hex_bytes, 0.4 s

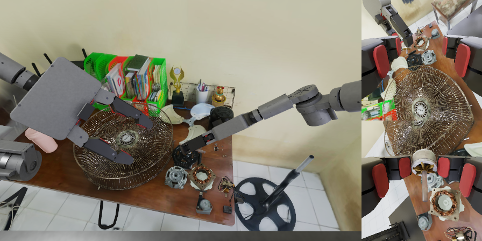R 25 590 443, -74 67 7, 54 52 66, 34. L -140 424 346, 69 73 0, -47 45 -76, 106. Base. Camera 784, 0 70 72, 100 0 0

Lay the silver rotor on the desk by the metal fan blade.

694BC97D378D83248BC53800800800800800800011800800800
